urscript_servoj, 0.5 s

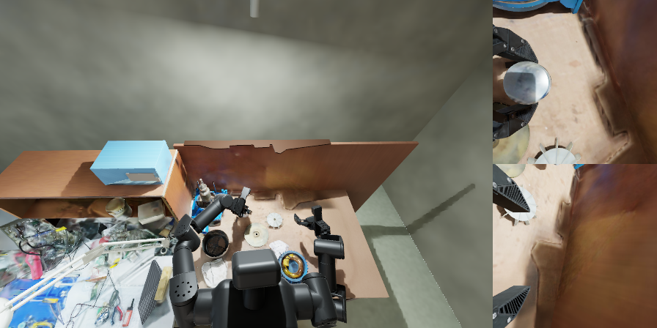R joints 3 -20 -20 -139 -3 76 36, 486 -335 199, 80 21 -56, 26 -97 1, 108. L joints -67 19 -66 -71 108 63 53, 551 25 91, 34 -15 -93, -40 -92 0, 66. Camera -69 24 1301, 65 -1 -76, -2 -100 0
servoj([0.0525, -0.3421, -0.3529, -2.4235, -0.0531, 1.3227, 0.6218]) # right
rq_move(0) # right
servoj([-1.1621, 0.3271, -1.1587, -1.2412, 1.8870, 1.0911, 0.9212]) # left
rq_move(99) # left

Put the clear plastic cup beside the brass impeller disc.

servoj([-1.1894, 0.2184, -1.2550, -1.0505, 1.6768, 1.0499, 0.6605]) # left
rq_move(116) # left
